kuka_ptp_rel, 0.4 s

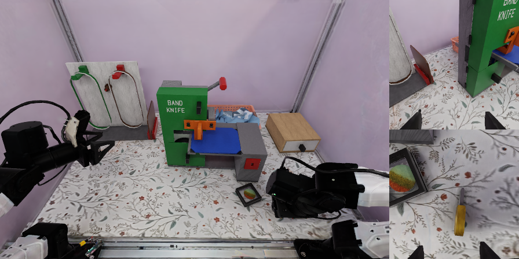R joints 68 60 38 -60 20 64, 119 -267 81, 39 -1 -92, 1 -100 1, 56. L joints -4 36 32 -15 32 10, 252 292 252, 76 -59 -26, -62 -79 -1, 67. Camera -174 6 647, 77 1 -64, 0 -100 -1

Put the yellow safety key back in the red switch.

R: PTP_REL {A1 -1.92, A2 -2.82, A3 -2.32, A4 2.39, A5 -2.45, A6 1.07}
R: GRIP(56.0)
L: GRIP(65.8)
